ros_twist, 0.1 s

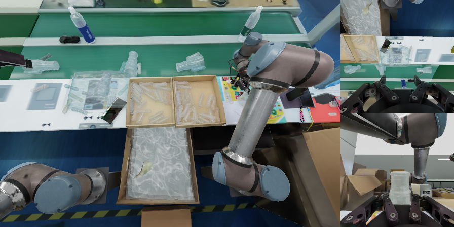R 409 -477 129, -99 0 13, 0 100 0, 57. L 374 442 423, 48 0 -88, 0 100 0, 88. Camera 77 0 755, 36 -3 -93, -4 -100 2

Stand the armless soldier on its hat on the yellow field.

right_twist: {linear: {x: 0.004, y: 0.001, z: 0.012}, angular: {x: 0.00, y: 0.00, z: 0.00}}
right_gripper: {position: 0.017}
left_twist: {linear: {x: 0.000, y: 0.000, z: 0.000}, angular: {x: 0.00, y: 0.00, z: 0.00}}
left_gripper: {position: 0.088}
